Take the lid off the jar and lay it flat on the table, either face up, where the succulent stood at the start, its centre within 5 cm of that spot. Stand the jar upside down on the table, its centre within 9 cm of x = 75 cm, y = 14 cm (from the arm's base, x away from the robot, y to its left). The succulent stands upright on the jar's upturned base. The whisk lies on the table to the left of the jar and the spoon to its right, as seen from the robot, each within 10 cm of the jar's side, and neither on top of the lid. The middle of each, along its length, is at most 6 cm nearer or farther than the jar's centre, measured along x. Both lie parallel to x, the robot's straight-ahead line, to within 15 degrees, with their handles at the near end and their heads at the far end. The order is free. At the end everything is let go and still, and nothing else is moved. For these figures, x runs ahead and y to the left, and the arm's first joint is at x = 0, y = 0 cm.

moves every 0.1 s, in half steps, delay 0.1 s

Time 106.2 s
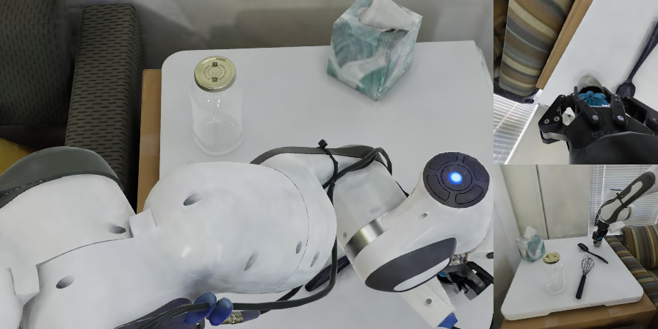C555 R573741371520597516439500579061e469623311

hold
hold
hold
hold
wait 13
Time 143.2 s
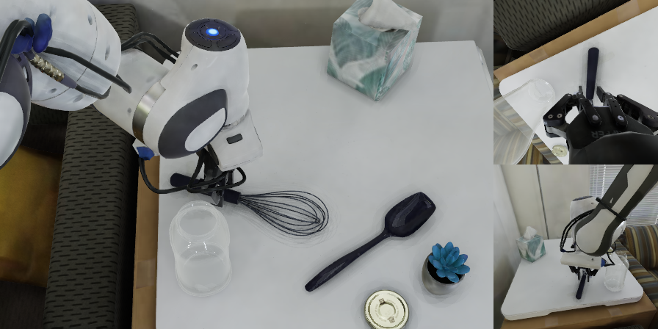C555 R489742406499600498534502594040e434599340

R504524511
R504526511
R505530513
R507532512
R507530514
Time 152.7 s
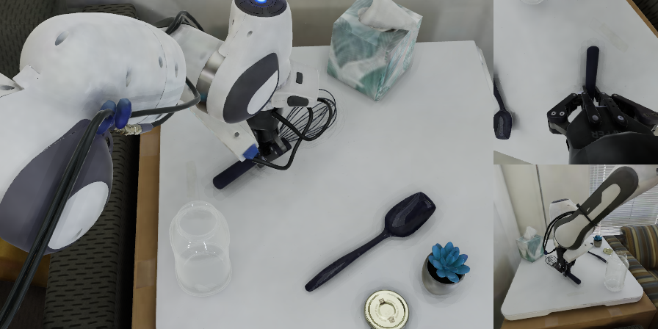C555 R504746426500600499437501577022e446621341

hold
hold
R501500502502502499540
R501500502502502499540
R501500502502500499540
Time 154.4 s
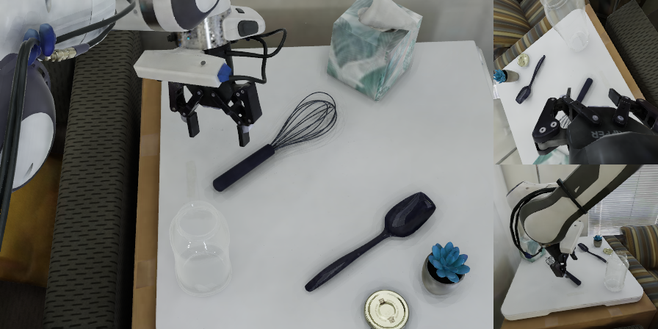C555 R486725415515587453410531529088e431614348

R447496447434432499500
R446506445432434500500
R446514441431434498500
R449520438430436496500
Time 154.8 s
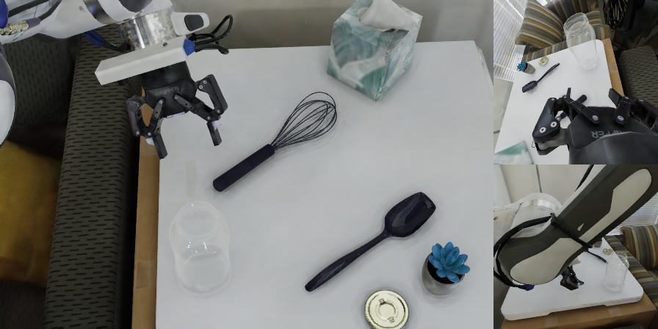C555 R477723408533570437407537492088e422615352

R451522435428436495500
R452526432427436493500
R453528430429436492500
R460534425428438490500
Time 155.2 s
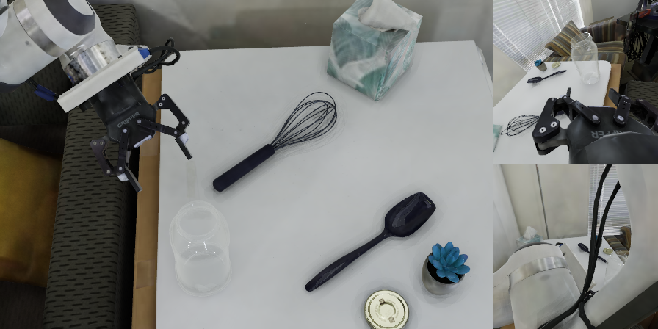C555 R469725399558545432418533452088e410617356

R467536421429438488500
R487540419431442487500
R505544420435446486500
R531540433444454487500
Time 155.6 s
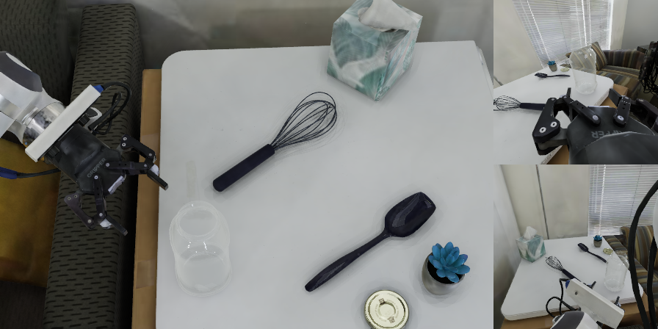C555 R464731385582515445444515419088e400620358

R551536447451460488500
R557530469468474493500
R555528482480486499500
R535524498489496504500
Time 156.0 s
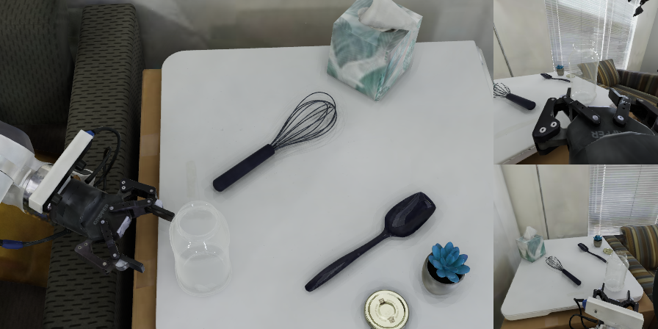C555 R471734377591500458458504409088e396624359

R517522506494498507500
R504522511495500508500
R498524511495500508500
R498524511495500508500
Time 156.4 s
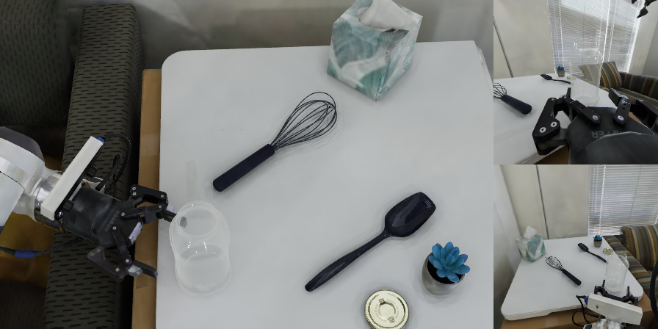C555 R474734375591498459459503409088e397625359

R498524511496500508500
R497520510498500505500
R498518507
R500514504
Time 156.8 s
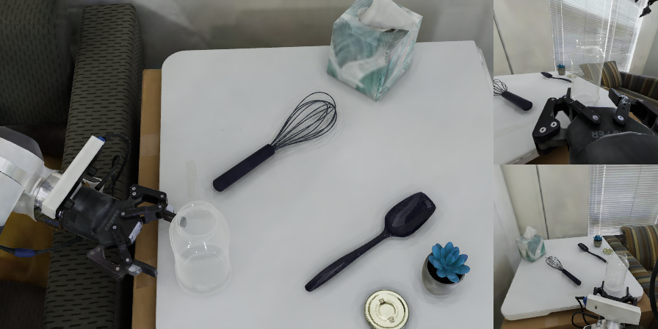C555 R474735376591500459459500409088e397625359

R501510502
R503506501
hold
hold
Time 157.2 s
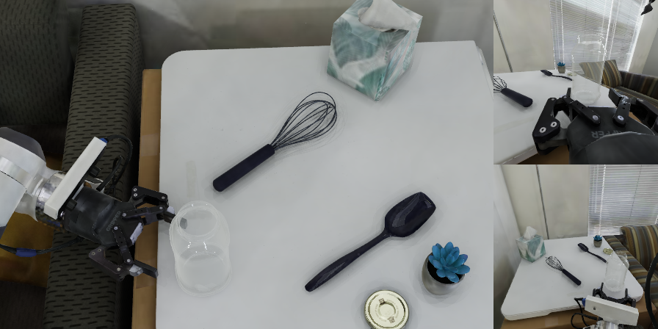C555 R474737377591501459459500409088e398626359

R497494499
R497494499
R497494499
R497494499
R497494499
R497494499
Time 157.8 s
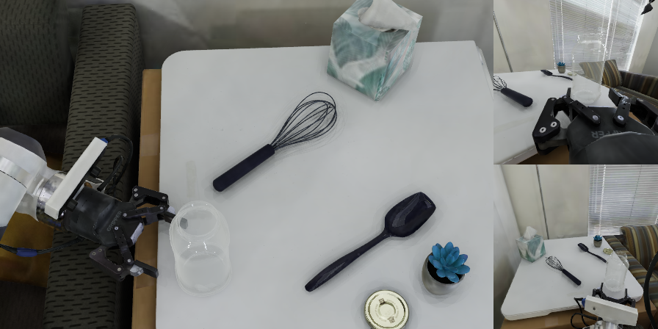C555 R474737377591500459459500409088e398627359

R497496499
R500496500
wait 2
R515500494
R529504487
R546504481
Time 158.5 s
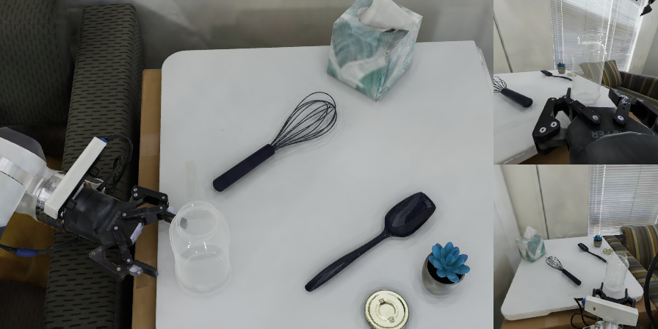C555 R475737377591500459459500409088e399627359

R558506472
R565510468
R565514468
R559514470
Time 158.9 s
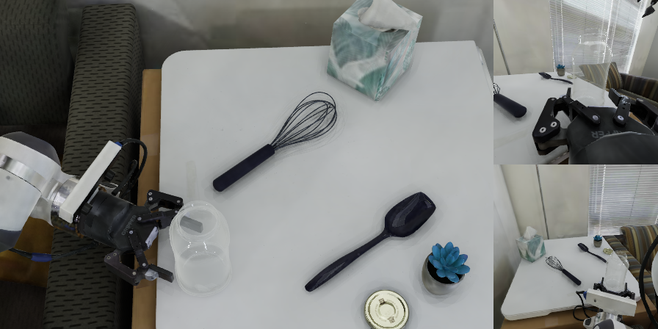C555 R483736374591498458458499409088e402627359

R552514474
R534514481
R519514489
R510512492505498502500
